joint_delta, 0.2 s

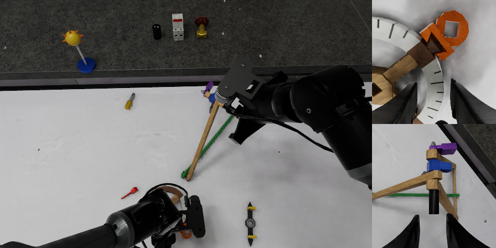R joints 25 91 -92 1 64 -29, 365 -149 266, 49 22 -84, 73 -63 26, 22. L joints -57 109 -61 -3 49 30, 166 28 18, -1 2 -100, -100 -6 0, 32. Camera 91 -23 710, 48 -2 -88, -5 -100 0

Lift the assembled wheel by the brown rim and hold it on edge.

R500500500500500500499 L498503509495480500499
